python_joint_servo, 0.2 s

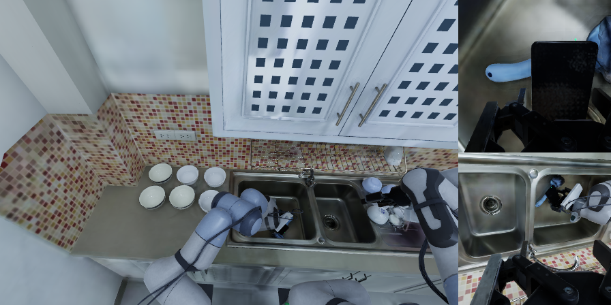R joints 7 -34 -46 -130 0 105 -37, 339 -500 566, 24 33 -91, -8 94 32, 88. L joints -32 65 -14 -95 -39 172 -40, 464 -228 19, -1 -39 -92, -66 70 -29, 88. Camera -105 68 1345, 67 3 -74, 5 -100 0
right.servo_j([0.115, -0.599, -0.805, -2.262, 0.006, 1.834, -0.642])
right.gripper.move(0.088)
left.servo_j([-0.565, 1.138, -0.245, -1.664, -0.689, 2.998, -0.689])
left.gripper.move(0.088)

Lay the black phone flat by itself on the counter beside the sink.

left.servo_j([-0.559, 1.133, -0.248, -1.672, -0.689, 2.998, -0.687])
